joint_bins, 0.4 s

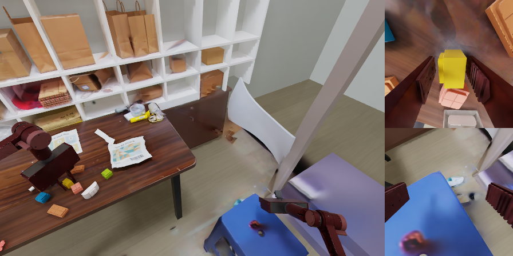R joints 118 -78 -86 -78 18 52 -7, 610 -390 -153, 61 2 -79, -1 -100 -4, 92. L joints 17 48 -31 -79 -65 91 -94, 594 500 21, 1 0 -100, 90 -43 1, 36. Base. Camera 182 1 692, 75 -1 -66, -1 -100 1

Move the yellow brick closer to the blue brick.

128 128 128 128 128 128 128 255 128 128 128 128 128 128 130 47 128 128 128
